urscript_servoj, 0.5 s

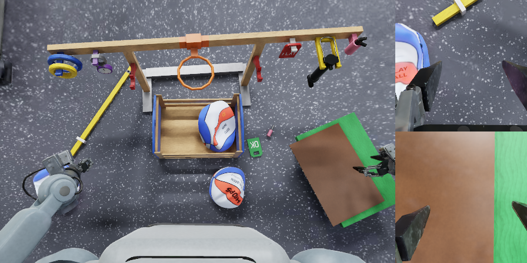R joints -89 26 47 64 16 -19 -65, 280 -633 190, 25 26 -93, 46 -88 -12, 90. L joints 113 -29 -39 -120 -96 19 -50, 276 443 201, 37 22 -91, 47 -88 -2, 66. Camera 155 -8 1213, 24 1 -97, 0 -100 -1
servoj([-1.5562, 0.4470, 0.8150, 1.1146, 0.2827, -0.3354, -1.1326]) # right
rq_move(29) # right
servoj([1.9696, -0.5124, -0.6860, -2.0924, -1.6800, 0.3253, -0.8694]) # left
rq_move(89) # left

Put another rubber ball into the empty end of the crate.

rq_move(28) # right
servoj([1.8044, -0.4783, -0.6236, -1.8910, -1.9387, 0.4571, -1.0032]) # left
rq_move(91) # left
